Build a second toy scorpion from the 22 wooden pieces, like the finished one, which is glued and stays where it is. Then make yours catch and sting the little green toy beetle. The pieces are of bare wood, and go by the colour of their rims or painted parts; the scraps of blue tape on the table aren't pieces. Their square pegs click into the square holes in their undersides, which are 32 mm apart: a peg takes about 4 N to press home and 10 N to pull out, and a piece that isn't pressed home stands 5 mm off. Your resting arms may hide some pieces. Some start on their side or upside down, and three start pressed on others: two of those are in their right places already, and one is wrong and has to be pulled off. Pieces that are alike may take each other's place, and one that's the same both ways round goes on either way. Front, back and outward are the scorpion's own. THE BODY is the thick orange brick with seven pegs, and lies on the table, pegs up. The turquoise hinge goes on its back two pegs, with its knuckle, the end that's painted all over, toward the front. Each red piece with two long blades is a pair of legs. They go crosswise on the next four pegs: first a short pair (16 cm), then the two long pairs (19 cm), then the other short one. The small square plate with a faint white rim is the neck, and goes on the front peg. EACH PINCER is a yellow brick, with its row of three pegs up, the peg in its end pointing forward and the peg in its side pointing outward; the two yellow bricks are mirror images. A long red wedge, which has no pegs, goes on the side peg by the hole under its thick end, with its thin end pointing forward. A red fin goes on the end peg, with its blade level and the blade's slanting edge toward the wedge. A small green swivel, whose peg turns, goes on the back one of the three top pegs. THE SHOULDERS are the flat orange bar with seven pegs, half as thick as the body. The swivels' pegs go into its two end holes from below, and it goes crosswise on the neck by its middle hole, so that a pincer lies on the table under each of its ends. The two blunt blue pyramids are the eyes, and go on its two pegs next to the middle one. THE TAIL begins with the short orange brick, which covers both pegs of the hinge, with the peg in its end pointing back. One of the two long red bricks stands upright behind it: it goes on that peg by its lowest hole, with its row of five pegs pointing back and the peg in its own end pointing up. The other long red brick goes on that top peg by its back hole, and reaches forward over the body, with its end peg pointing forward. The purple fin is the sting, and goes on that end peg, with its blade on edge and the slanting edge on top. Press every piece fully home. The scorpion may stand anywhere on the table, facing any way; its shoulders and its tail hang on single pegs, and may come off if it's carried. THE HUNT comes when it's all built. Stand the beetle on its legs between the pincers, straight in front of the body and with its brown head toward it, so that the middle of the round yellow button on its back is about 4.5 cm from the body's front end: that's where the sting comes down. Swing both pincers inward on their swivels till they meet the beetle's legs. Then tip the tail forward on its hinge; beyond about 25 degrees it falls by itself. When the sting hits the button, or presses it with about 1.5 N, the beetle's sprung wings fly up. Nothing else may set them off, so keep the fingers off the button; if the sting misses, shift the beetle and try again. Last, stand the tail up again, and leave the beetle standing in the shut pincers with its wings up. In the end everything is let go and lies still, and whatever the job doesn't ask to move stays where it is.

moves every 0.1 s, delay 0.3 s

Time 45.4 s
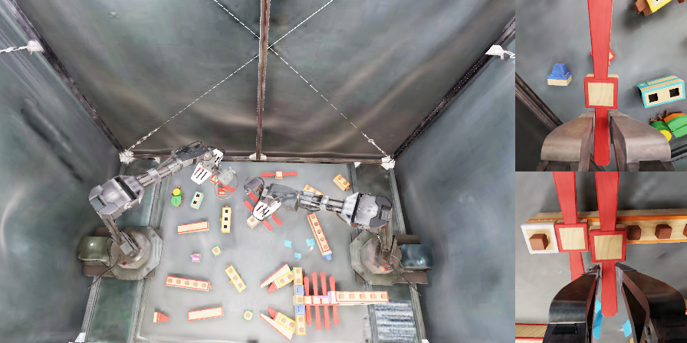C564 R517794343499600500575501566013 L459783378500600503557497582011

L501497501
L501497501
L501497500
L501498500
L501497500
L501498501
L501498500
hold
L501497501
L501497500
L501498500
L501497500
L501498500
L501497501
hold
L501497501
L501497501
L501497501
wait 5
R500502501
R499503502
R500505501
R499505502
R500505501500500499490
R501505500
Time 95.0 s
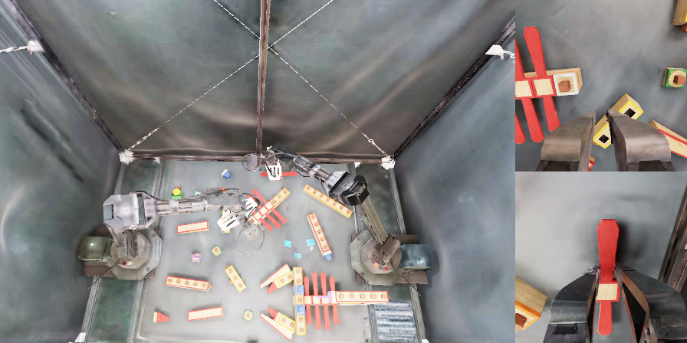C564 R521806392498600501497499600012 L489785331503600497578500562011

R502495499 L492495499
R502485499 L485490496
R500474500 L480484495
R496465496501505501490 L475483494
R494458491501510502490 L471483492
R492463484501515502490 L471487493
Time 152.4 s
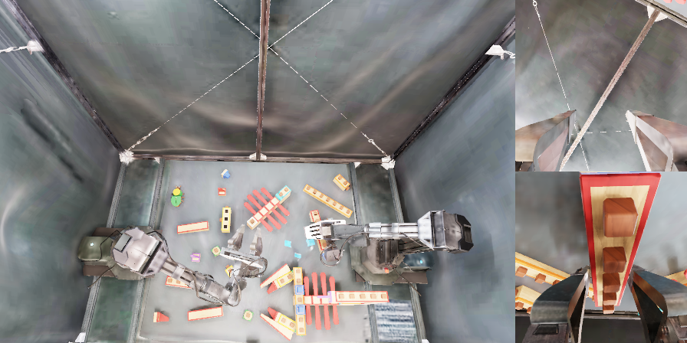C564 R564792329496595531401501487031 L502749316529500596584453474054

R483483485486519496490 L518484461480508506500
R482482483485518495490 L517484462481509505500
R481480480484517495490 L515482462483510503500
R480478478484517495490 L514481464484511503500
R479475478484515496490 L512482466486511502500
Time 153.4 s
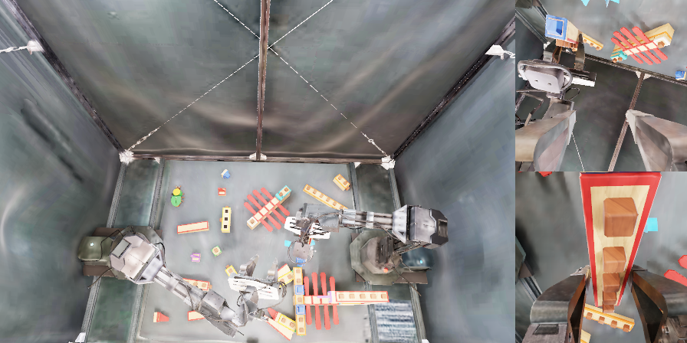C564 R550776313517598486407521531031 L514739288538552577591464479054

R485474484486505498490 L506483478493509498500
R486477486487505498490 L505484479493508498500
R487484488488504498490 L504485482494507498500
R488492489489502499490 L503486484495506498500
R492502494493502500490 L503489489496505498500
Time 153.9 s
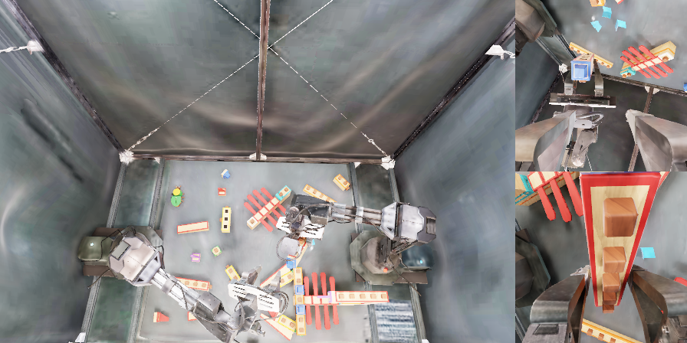C564 R543766304520591464412533534031 L515735279545561565589464472054

R494510498496502501490 L503491492497504498500
R496513500 L502491495498502497500
R499514501 L502491495498502497500
R500509501 L502492496498502497500
R500507501 L502491496499502497500
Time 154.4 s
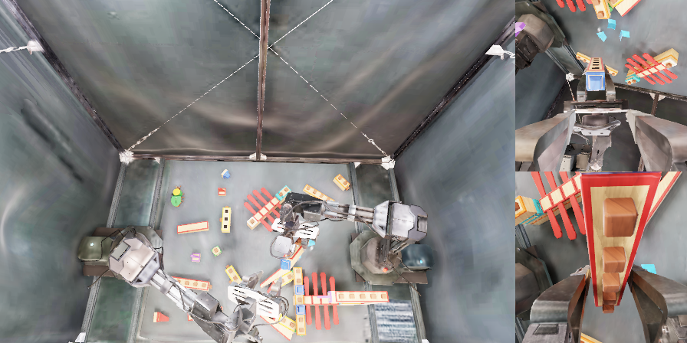C564 R540766301521586454414539533031 L516733275547564560588464469054

R500503501 L504495499499501497500
L507497502499501497500
L510505506
L513511512
L514516516
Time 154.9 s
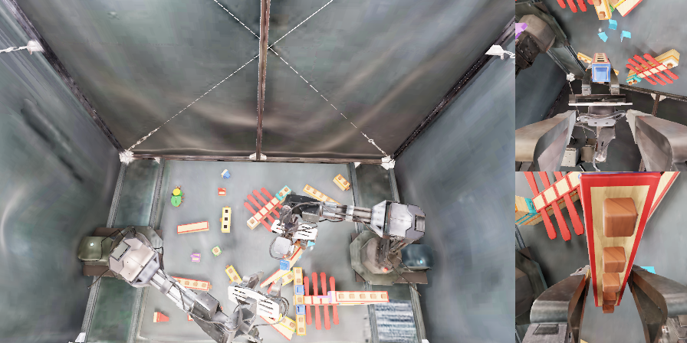C564 R540770301521586454414539534031 L516733275548564560588463468054

L513515515
L509511510
L507509506
L506509503
L505507504
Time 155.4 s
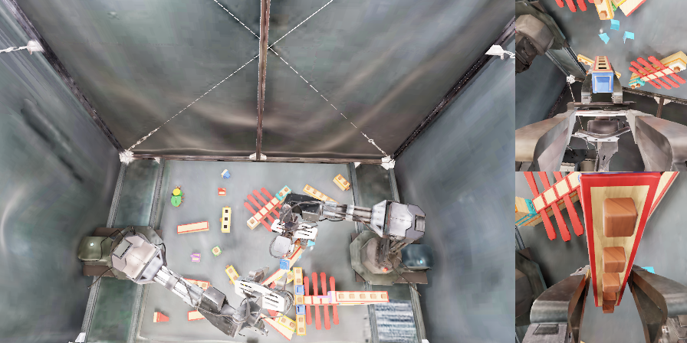C564 R540770301520586453414538534031 L521739280549564560587463468054

L504504504
L504502503
L505502503
L505503503
L504502503
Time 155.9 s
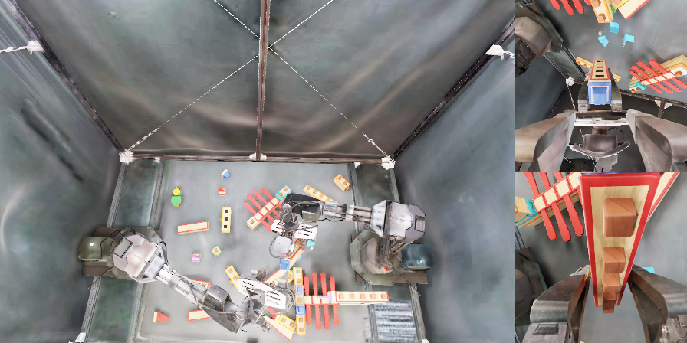C564 R540770301520586453414538533031 L522744281549564559587463468054

L503500502
L503501502
L503499502
L503498502
L503497501
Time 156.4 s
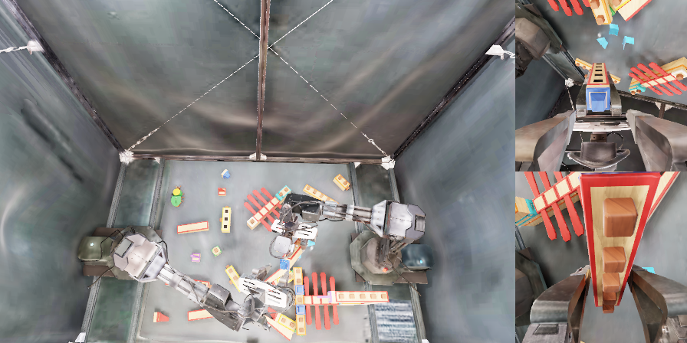C564 R540770301520586453414539533031 L523746282549564559587463468054

L502496501
L502496500
L502494500
L502495500
L503494501
L502495500
L503494501
L502495501
L502495500
L502496501
L503494500
L502495500
L502496502
L502495501
L502495501
L502495502
L502496501
L502496502
L502495501
L501495501
L502496501
L502496501
L501495501
L502496501
L501495501
L501495501
L501495501
L501495501
L501495501
L501496501
L501496501
L500497500
L500496500
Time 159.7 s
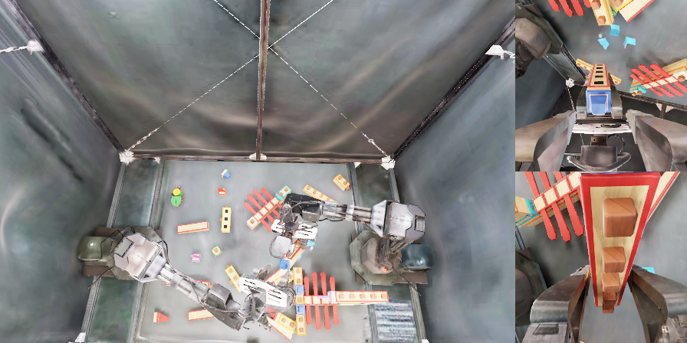C564 R540770301520586453414539533031 L523747282549564559587462468054

L500496501
L500496501
L500496500
L500497499
L500497500
L500497500
L500497500
L500496501
L500497501
L500496500
L500497500
L500497501
L500497500
L500496500
L500498500
L502500502
L505502505
L508506509
L510511511
L509513510
L508513508
L506511505
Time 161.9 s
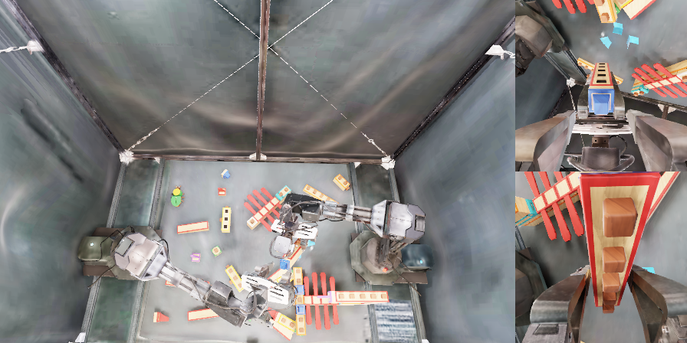C564 R540770301520586453414539533031 L525747284550564558586461468054

L505510503
L503507502500500501460
L502505501500500501460
L501504500500500501460
L501505499500501501470
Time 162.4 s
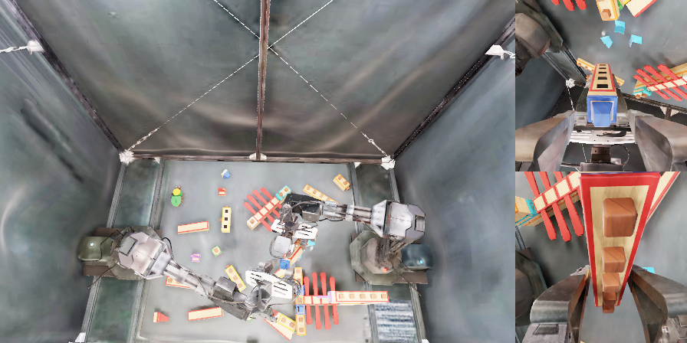C564 R540770301520586453414539533031 L528750287550564558586461468048

L501505500500500501470
L501504499500500501470
R500501500 L500503497
R501501501 L500501496500501501490
R501502502500500499490 L499500495
R502503503 L499498493
R503504503 L499497492499501500490
R503504504 L499496491
R504505505501500498490 L498495490499502499490
R505505506 L498494489
R505506507 L497494487
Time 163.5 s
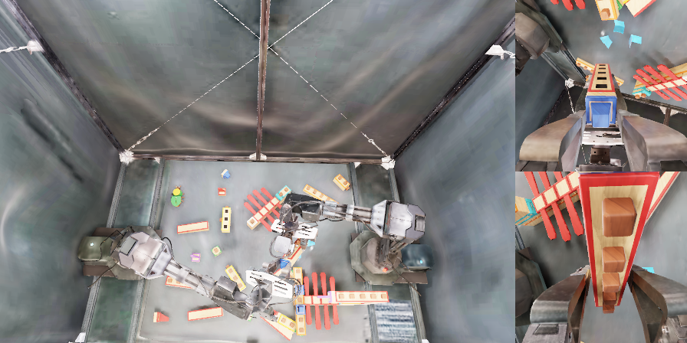C564 R540770301520586453414538533031 L528751287550564559587461469031

R506507508501500497490 L496493486500503499490
R506507508501500497490 L497491484499504499490
R506508509501500497490 L496490482499504499490
R507508510501500497490 L495489482499504498490
R508509511502501496490 L495487480499504498490
R507509510502500497490 L495488480499504498490
R507509510502500497490 L495487481499504498490
R507511511502500497490 L495490480499504498490
R508513511502500496490 L495491481499504498490
R508515511502500496490 L496495481499504498490
R507517511502500496490 L495497481499504498490
R507515510501500497490 L495495481499503498490
R507515510501500496490 L495493481499503498490
R508514510502499496490 L496494479499504498490
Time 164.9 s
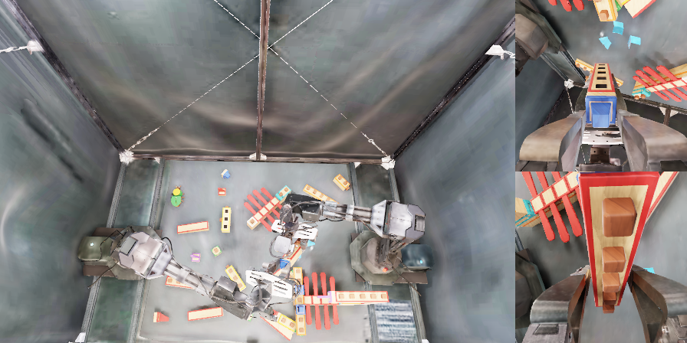C564 R540771301519586453414538534031 L528752288550564559587461468030

R508515511502500496490 L496493480499504498490
R508514511502499496490 L496493480499504498490
R508512510502499496490 L496492480499504498490
R509512510502500496490 L496492480499504498490
R508511510502500496490 L496491480499504498490
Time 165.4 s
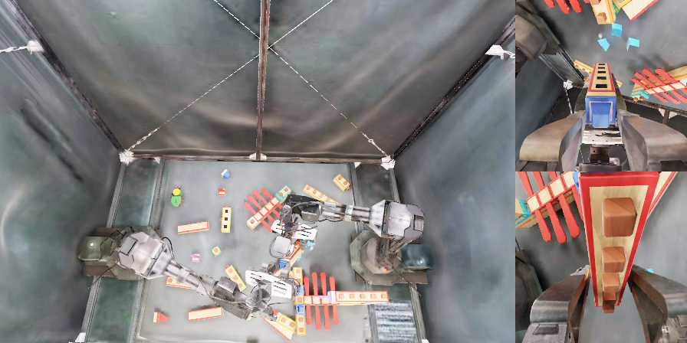C564 R540773301519586452414538534031 L528754288550564559587461469030

R508511510502499496490 L496490480499504498490
R508510510502499496490 L496489480499504498490
R508510510502499496490 L496490480499504498490
R508509510502499496490 L496490480499504498490
R508510510502499496490 L496489480499504498490
R508510510502499496490 L496488479499504498490
R509511511502500496490 L495488479499504498490
R509511512502499496490 L495487477499504498490
R509511512502500495490 L495487477499504498490
R510511513502499495490 L494486477499504498490
R511512513502499495490 L495485474499505497490
R510511512502499495490 L495486475499505497490
R505507504 L497487485498503497490
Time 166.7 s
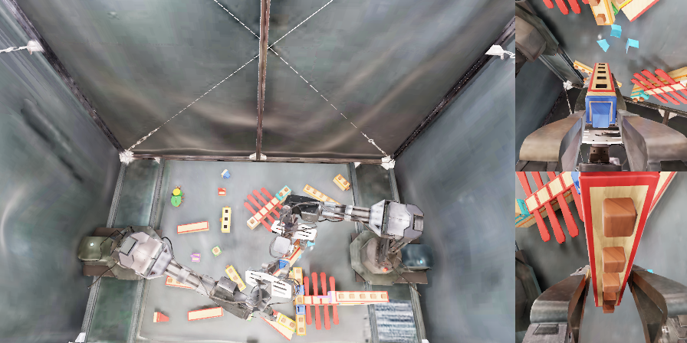C564 R540774301519586453414538534031 L528754288550564559587461469030

R504506501 L499488494499501498490
R504506501 L499489497
R503506502 L499490496499501498490
R503506502 L499490495
R504506502 L499489494499501498490
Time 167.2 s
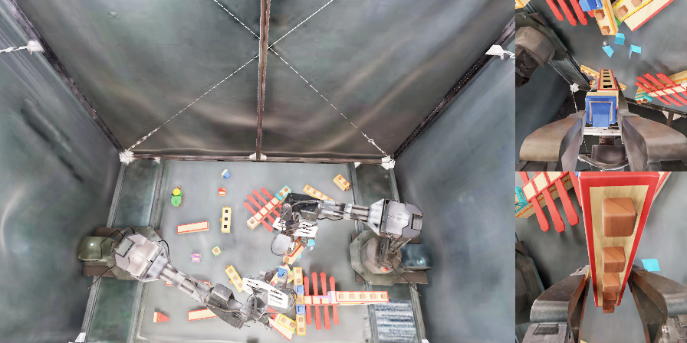C564 R542776305522586455415540535031 L526752281553563556585460465030

R504506501 L498490494
R503505502 L499490494
R502504501 L499490494499502498490
R502507502 L499493494499502498490
R502509501 L499496494
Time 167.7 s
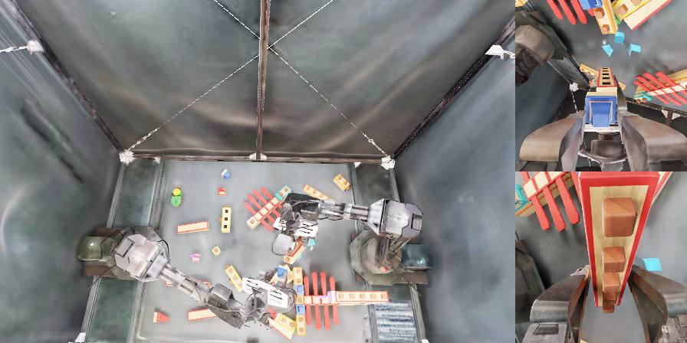C564 R543777305523586455416540535031 L526752281553563557585460465030

R502512501 L499499494
R502513501 L499502494
R502510501 L498501495
R502509501 L498500495
R502509501 L498501495
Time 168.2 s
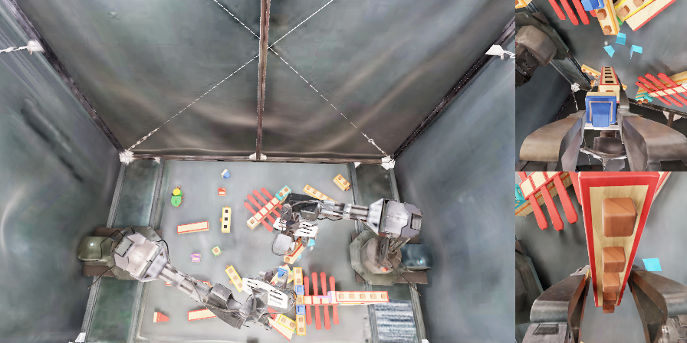C564 R543778305522586455415540535031 L526752281554563556584459465030

R502509500 L499499494
R502509501 L499499494
R503507500 L499498495
R503506500 L498498496
R502505501 L498497495
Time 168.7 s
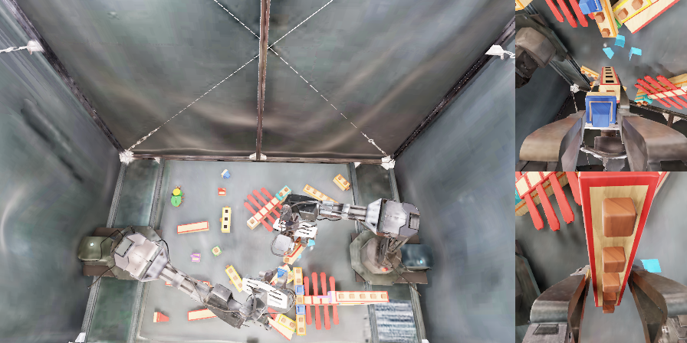C564 R543781305522586455415540535031 L526754281554563556584459465030

R502505501 L499497495
R502505501 L499497494
R502504500 L499496494
R502505500 L499497494
R502505501 L499497495
R502505501 L499497495
R502504500 L499497494
R502504501 L499496494
R502504501 L499496494
R503504501 L499496495
R502504501 L499496494
R502504501 L499496495
R502504500 L499497495
R502505501 L499497497
R502505501 L500497499
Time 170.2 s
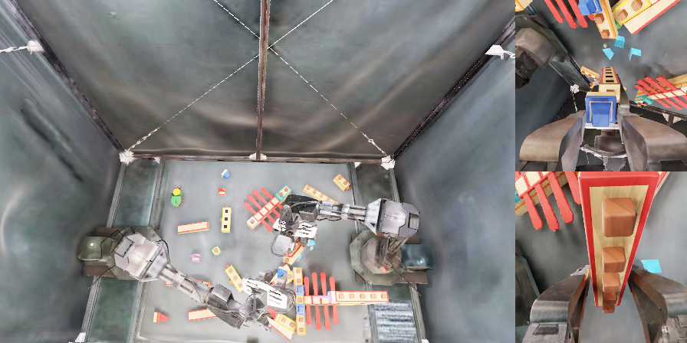C564 R543781305522586455415540535031 L526754280554563556584459465030

R502504500 L500497500
R502504500 L500497501
R502504501 L500497500
R502504500 L500496501
R502505501 L500497500
R502504500 L500497500
R502504501 L500497501
R502505501 L497499502498500501490
R502504501 L494502504497499502490
R502505501 L488507509496499504490
R502504500 L484512513495499507490
R502504501 L477518517493499510490
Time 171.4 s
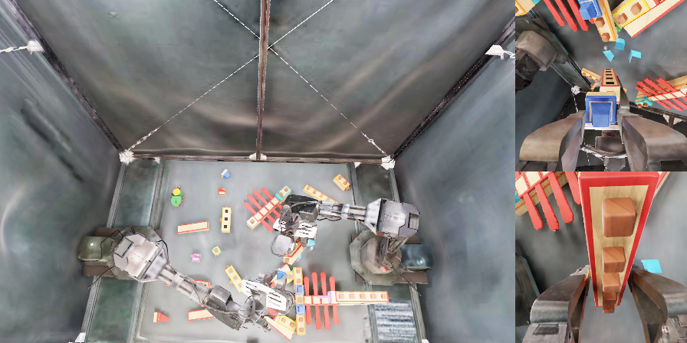C564 R543781305522586455415540535031 L525754279554564555584459465030

R502505501 L473520520492498511490
R502504501 L468523520491497512490
R502504501 L466523518490497512490
R502504501 L468522516490497511490
R502505501 L468521514490497510490
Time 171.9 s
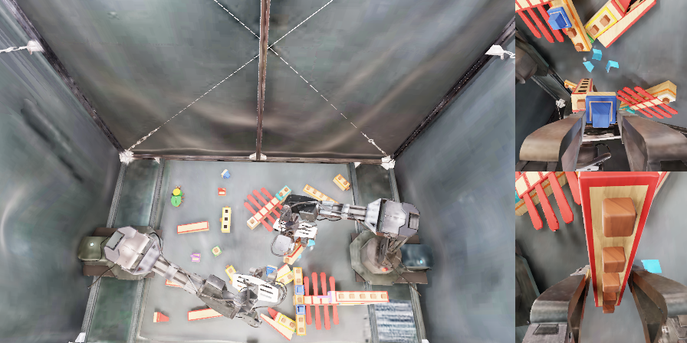C564 R543781305522586455415540535031 L516761283545575549589466469030

R502504501 L466522513490497510490
R502504500 L463524512490497511490
R502504501 L462523510489497510490
R502504500 L461523508489496510490
R502505501 L462522508489496509490
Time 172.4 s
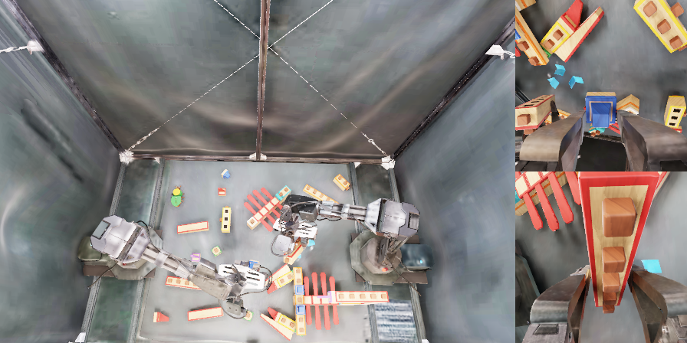C564 R543781305522586455415540535031 L501769289531587538594476477030

R502504501 L462524506489496510490
R502504501 L462525504488495509490
R502504501 L466523503490496508490
R502505501 L467525502490496508490
R501504500 L466527501489495508490
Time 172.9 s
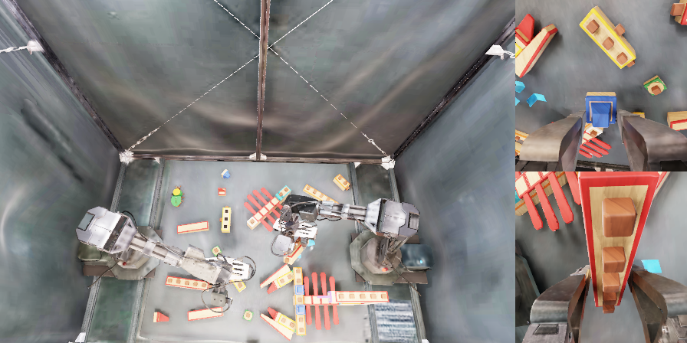C564 R543781305522586455415540535031 L485777292518595525598485485030

R502504501 L473524500491496506490
R502505501 L474526499492496506490
R502504501 L472530499492496506490
R502504501 L474534499492496506490
R502504501 L477535500493496505490
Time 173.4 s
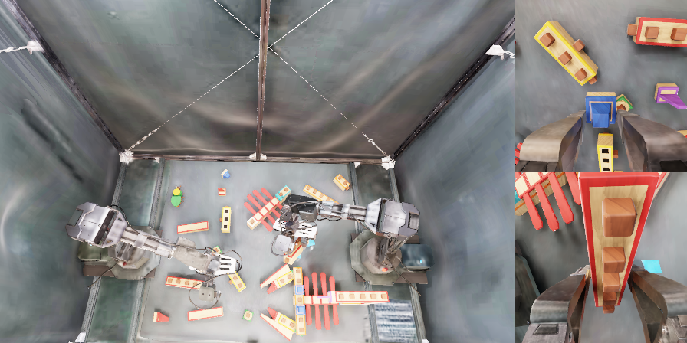C564 R543781305522586455415540535031 L472786292509599512599492493030

R502504501 L483535500495497504490
R502505501 L487534501497498504490
R502504501 L491533501499499504490
R502504501 L493531501499499504490
R502504501 L495528502500499504490
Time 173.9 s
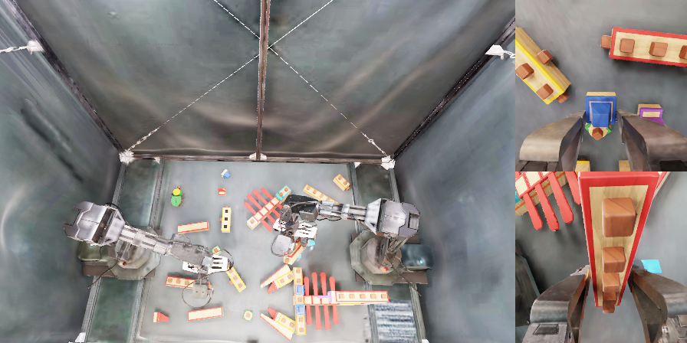C564 R543781305522586455415540535031 L464797291505600503600495498030

R502504501 L495525502500499504490
R502504501 L495520502500499503490
R502504501 L494517502500499503490
R502504500 L494513503500499504517
R502504501 L494511502500499504517
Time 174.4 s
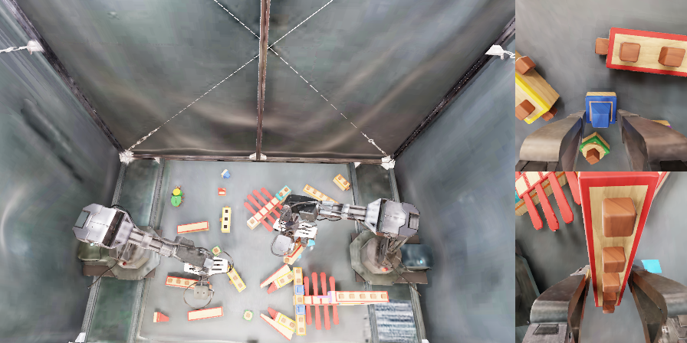C564 R543781305522586455415540535031 L463805291505600503600495497030

R502504500 L494509503500498503515
R502504501 L494509502500499503500
R502505501 L494509502500499503500
R502504501 L494508502500499503500
R502504501 L495508502500499504500
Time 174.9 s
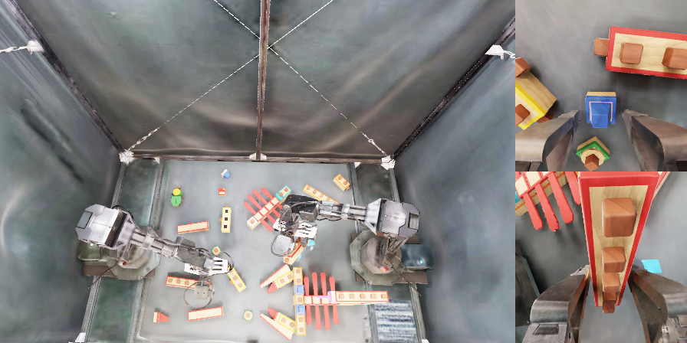C564 R543781305522586455415540535031 L463807291505600503600495497046

R504506501501500498490 L494508502500498504500
R505507503503500497490 L495508502500499503500
R508510505506501496490 L495508502500499503500
R510511506508500496490 L495508502499499503500
R511512508511500496490 L495508502499499503500
R513511510513500497490 L495508502500499503500
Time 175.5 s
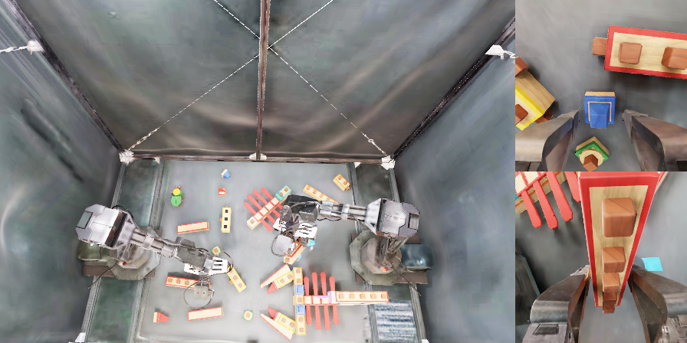C564 R543782306523587456416541537031 L463807291505600503600496497046

R515511513516500497490 L495508502500499503500
R516512516519499498490 L495508502500499503500
R516512519521499498490 L494508502500499504500
R515512520521498499490 L494508502500499504500
R514511521521497500490 L494508502500499503500
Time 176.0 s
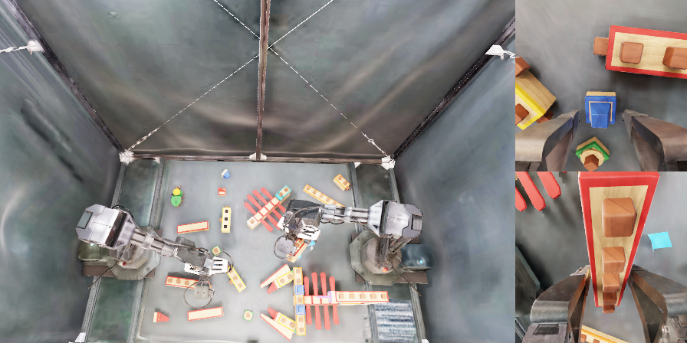C564 R549787312527592472420538547031 L463807291505600503600495498046

R512509522520497501490 L495507501500499503500
R510507521519496501490 L495508502500499503500
R509506519518496501490 L495508502500499504500
R506505517516496502490 L495508502500499503500
R505505516515495503490 L495507501500499503500
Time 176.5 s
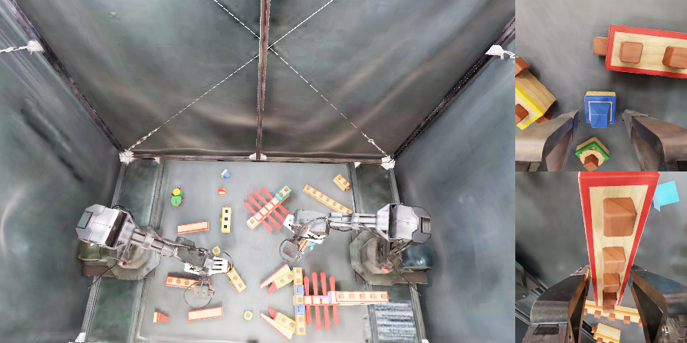C564 R555792321528596504420521556031 L463807291505600503600495497046

R503507515514495504490 L496507502500499503500
R502508514513495504490 L495508502500499503500
R500513510510495503490 L495508502500498503500
R500517508508495502490 L495508501500499503500
R500515505505495501490 L495507502500499503500
